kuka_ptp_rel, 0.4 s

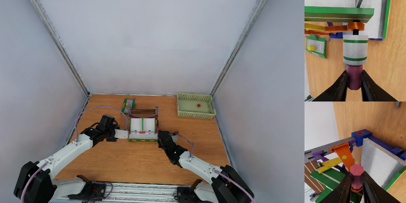R joints 42 76 34 8 19 111, 317 -101 128, 80 27 -54, -55 -1 -83, 16. L joints -24 77 52 -32 1 68, 312 166 130, 49 -23 -84, -87 -3 -50, 20. Camera -51 -64 895, 63 2 -77, 3 -100 0

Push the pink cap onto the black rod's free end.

R: PTP_REL {A1 0.47, A2 0.01, A3 0.22, A4 -0.44, A5 0.81, A6 -0.01}
R: GRIP(0.0)
L: PTP_REL {A1 0.05, A2 -0.27, A3 -0.09, A4 -0.14, A5 -0.46, A6 -0.19}
L: GRIP(46.5)
